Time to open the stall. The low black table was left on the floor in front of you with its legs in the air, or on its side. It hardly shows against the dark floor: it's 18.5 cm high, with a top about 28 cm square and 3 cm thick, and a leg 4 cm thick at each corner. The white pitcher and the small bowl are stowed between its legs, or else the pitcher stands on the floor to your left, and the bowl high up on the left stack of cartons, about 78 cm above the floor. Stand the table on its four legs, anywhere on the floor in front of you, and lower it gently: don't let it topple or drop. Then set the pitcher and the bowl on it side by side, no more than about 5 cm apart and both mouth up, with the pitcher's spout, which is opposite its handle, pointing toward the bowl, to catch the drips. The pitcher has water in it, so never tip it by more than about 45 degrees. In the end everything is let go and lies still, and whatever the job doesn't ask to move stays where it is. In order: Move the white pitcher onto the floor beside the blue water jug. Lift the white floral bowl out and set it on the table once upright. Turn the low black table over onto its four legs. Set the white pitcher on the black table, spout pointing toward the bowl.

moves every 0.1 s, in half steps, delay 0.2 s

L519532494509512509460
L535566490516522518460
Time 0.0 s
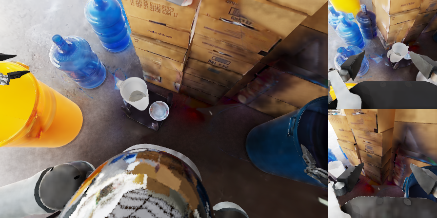C573 R620626262489528595599502511092e572643130 L375627334556559558572499431093e357614209

L554600481522532524460e514502461
L569614479527538529477e514498459
L575626476521540530489
L578624480519542530500
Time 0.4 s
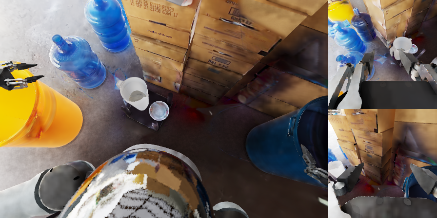C573 R620626262489528595599502511092e572643130 L382641332558559556557520421049e359616205

L584616488513542531500
L587614493507542533500
L596608502499544534500
L594610504490542535500
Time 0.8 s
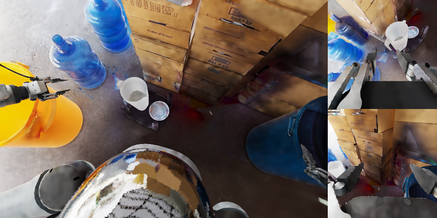C573 R620626262489528595599502511092e572643130 L397667329557567547525541412042e359616205

L597604510486540537500
L597604512482540536500
L599602516480542538500
L593604516480540540500
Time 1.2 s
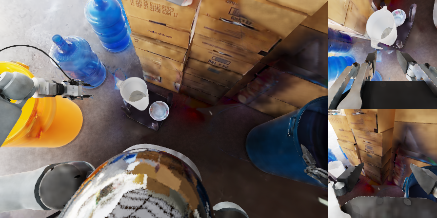C573 R620626262489528595599502511092e572643130 L415689331548584526487536408042e354612227

L581592514482534534500
L569582511483530530500
L547562509488522523500
L535546508492516515500
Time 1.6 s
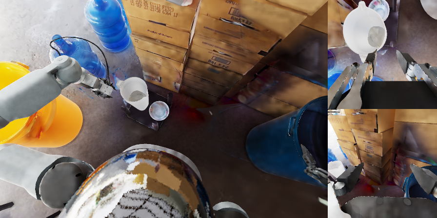C573 R620626262489528595599502511092e572643130 L434709335527596503455516412042e358611264

L510524505495506510500
L502508500
L496502502
hold
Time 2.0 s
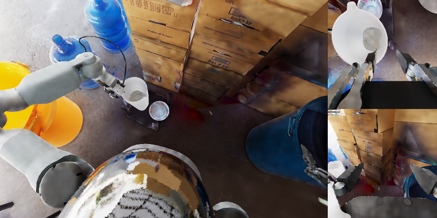C573 R620626262489528595599502511092e572643130 L440716336518598496445506416042e365613280

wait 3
L506524497
L511548493
L513570489
L515582489
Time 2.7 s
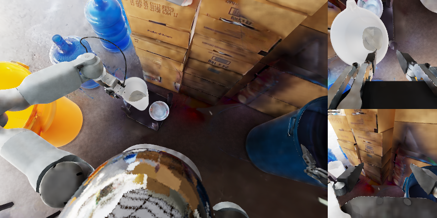C573 R620626262489528595599502511092e572643130 L441720336518598496446506416042e366614281

L515578489
L513570489e525500535
L509550495e523490531
L502534498
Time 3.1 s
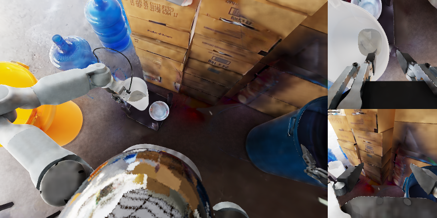C573 R620626262489528595599502511092e572643130 L444735334518598496446506416042e370617286

L502516504
L502504500
hold
hold
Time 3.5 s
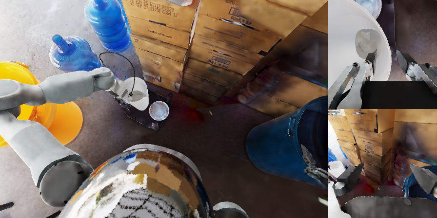C573 R620626262489528595599502511092e572643130 L445741333517598496446506416042e373616290

L502500500502500498460
L502500500502500498460
L498500498500500500469
L500500500500500500489
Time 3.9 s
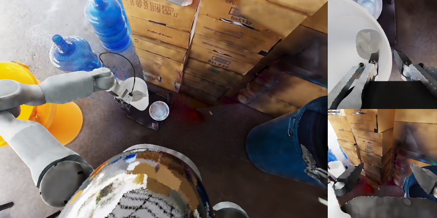C573 R620626262489528595599502511092e572643130 L445741333518598496446507416021e373616290

L503498506502500500495
L501498506502500500495
L501498506502500500496
L501498506
